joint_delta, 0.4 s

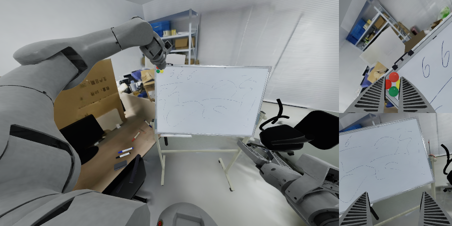R joints -139 -36 19 -166 46 4 -29, 363 -245 279, 94 3 -33, -7 -95 -30, 119. L joints -59 48 89 -98 -86 65 40, 809 252 552, 92 18 -36, -15 -69 -71, 33. Base. Head 12 36. Camera 48 37 675, 79 20 -58, 19 -98 -8

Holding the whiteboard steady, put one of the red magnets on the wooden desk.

R538507458531536521514500 L500499500500500500502502 B500500500
